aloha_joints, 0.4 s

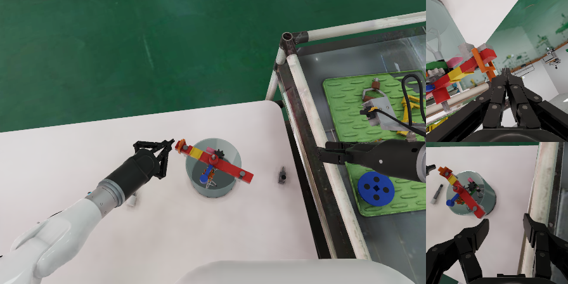R joints 134 -36 -139 65 -20 -46 49, 530 -247 327, 42 49 -76, 36 -86 -36, 45. L joints -57 51 59 -73 -57 -10 -54, 605 119 176, 74 -44 -51, 66 61 44, 0. Camera 235 -3 1037, 40 1 -92, 2 -100 0
[-1.003, 0.897, 1.038, -1.282, -1.003, -0.170, -0.935, 0.00, 2.342, -0.634, -2.429, 1.128, -0.356, -0.804, 0.855, 0.47]

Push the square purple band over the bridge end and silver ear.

[-1.003, 0.897, 1.038, -1.282, -1.003, -0.170, -0.935, 0.00, 2.321, -0.595, -2.382, 1.043, -0.461, -0.856, 0.789, 0.46]
